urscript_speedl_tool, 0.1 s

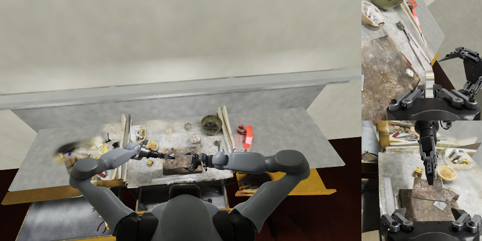R 1 1093 525, -70 64 32, 19 -27 94, 88. L -67 1100 550, 93 37 -3, 31 -81 -50, 14. Camera 1258, -2 78 63, 100 2 0

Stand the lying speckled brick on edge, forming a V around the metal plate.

speedl(in_tool([-0.246, 0.044, -0.020, 0.64, -0.92, 0.11]), a=5) # right
rq_move(3) # right
speedl(in_tool([0.033, -0.044, 0.012, 0.01, -0.76, 1.04]), a=5) # left
rq_move(255) # left
